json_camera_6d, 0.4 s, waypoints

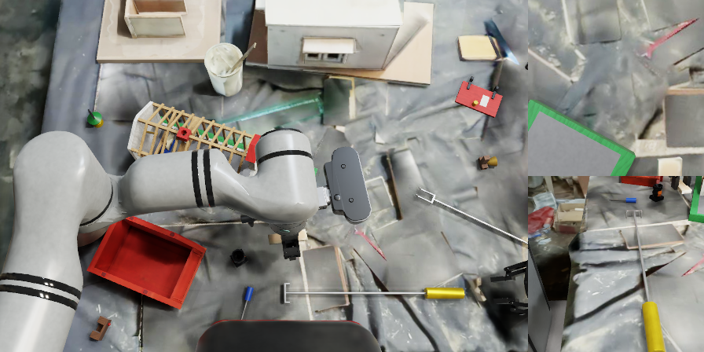R 389 185 784, -70 23 68, 0 -95 32, 29. L 39 98 788, 6 33 94, 15 93 -33, 17. Camera 853, -1 -32 -95
{"right": {"position": [0.389, 0.185, 0.784], "rotation": [-0.713, -0.229, -0.663, 0.004, -0.946, 0.323], "gripper": 0.029}, "left": {"position": [0.039, 0.098, 0.788], "rotation": [0.987, -0.160, -0.004, 0.149, 0.932, -0.332], "gripper": 0.017}}

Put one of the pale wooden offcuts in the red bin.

{"right": {"position": [0.389, 0.185, 0.784], "rotation": [-0.713, -0.229, -0.663, 0.004, -0.946, 0.323], "gripper": 0.029}, "left": {"position": [-0.114, 0.104, 0.762], "rotation": [0.901, -0.426, 0.081, 0.430, 0.851, -0.303], "gripper": 0.000}}
